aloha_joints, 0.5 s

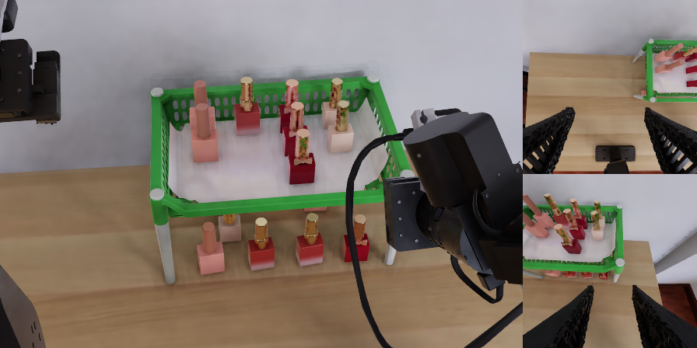R joints 38 44 41 -39 26 21, 240 -139 192, 80 6 -60, 7 -100 0, 52. L joints 12 78 99 -83 7 9, 283 273 300, 47 -1 -88, 1 -100 2, 94. Camera -250 64 742, 70 -6 -71, -8 -100 0
[0.211, 1.359, 1.726, -1.448, 0.121, 0.165, 1.00, 0.660, 0.761, 0.717, -0.685, 0.455, 0.375, 0.55]

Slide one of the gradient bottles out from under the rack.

[0.211, 1.359, 1.726, -1.448, 0.121, 0.165, 1.00, 0.939, 0.798, 0.413, -0.224, 0.741, 0.523, 0.55]
